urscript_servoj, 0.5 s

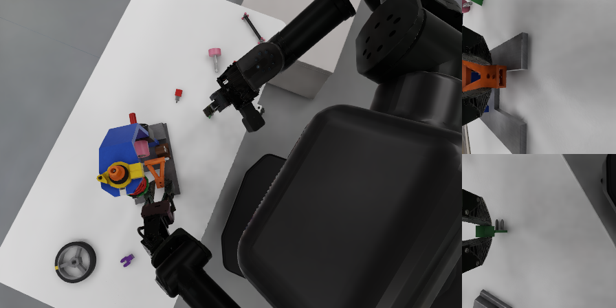R joints -21 -64 68 -109 62 4 40, 339 -247 47, 36 13 -93, 45 84 29, 16. L joints 4 11 -18 -90 164 -21 39, 403 30 38, 43 -63 -65, 82 57 -1, 30. Camera 161 16 958, 7 -16 -98, -93 -38 0
servoj([-0.3641, -1.1235, 1.1938, -1.9088, 1.0739, 0.0704, 0.6978]) # right
rq_move(213) # right
servoj([0.0733, 0.1961, -0.3210, -1.5741, 2.8553, -0.3604, 0.6772]) # left
rq_move(175) # left

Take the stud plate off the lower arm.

servoj([-0.3638, -1.1192, 1.1942, -1.9041, 1.0759, 0.0692, 0.6948]) # right
rq_move(180) # right
rq_move(255) # left
